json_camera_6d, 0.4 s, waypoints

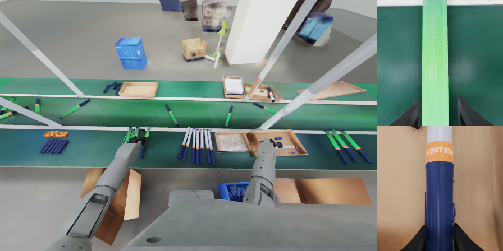R 663 200 916, 49 32 81, 6 92 -40, 26. L -391 135 962, -1 6 100, 100 2 1, 35. Base. Head 0 57. Camera 914, 2 -54 -84
{"right": {"position": [0.663, 0.200, 0.916], "rotation": [0.869, -0.241, -0.432, 0.057, 0.916, -0.396], "gripper": 0.026}, "left": {"position": [-0.391, 0.135, 0.962], "rotation": [0.019, -0.998, 0.062, 1.000, 0.020, 0.011], "gripper": 0.035}, "base": [0.000, 0.000, 0.000], "head": [0.004, 0.993]}

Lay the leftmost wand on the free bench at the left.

{"right": {"position": [0.662, 0.209, 0.933], "rotation": [0.869, -0.256, -0.424, 0.060, 0.904, -0.424], "gripper": 0.010}, "left": {"position": [-0.393, 0.107, 0.933], "rotation": [0.020, -0.999, 0.038, 1.000, 0.020, 0.018], "gripper": 0.035}, "base": [0.000, 0.000, 0.000], "head": [0.004, 0.993]}
